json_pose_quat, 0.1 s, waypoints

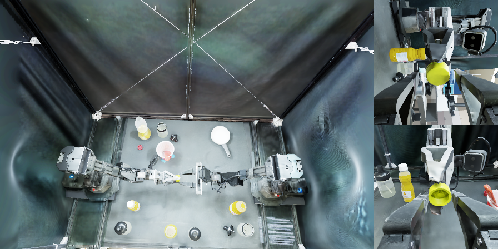R -4 29 197, -1 100 -2, 100 1 1, 31. L -9 38 195, 0 -100 -1, 0 -1 100, 50. Camera -221 8 1250, 44 -1 -90, 3 -100 2
{"right": {"position": [-0.004, 0.029, 0.197], "rotation": [0.497, -0.500, -0.510, -0.493], "gripper": 0.031}, "left": {"position": [-0.009, 0.038, 0.195], "rotation": [0.702, 0.712, 0.001, 0.001], "gripper": 0.050}}

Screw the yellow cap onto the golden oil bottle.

{"right": {"position": [-0.004, 0.028, 0.197], "rotation": [0.499, -0.501, -0.507, -0.493], "gripper": 0.000}, "left": {"rotation": [0.702, 0.712, 0.000, 0.005], "gripper": 0.000}}
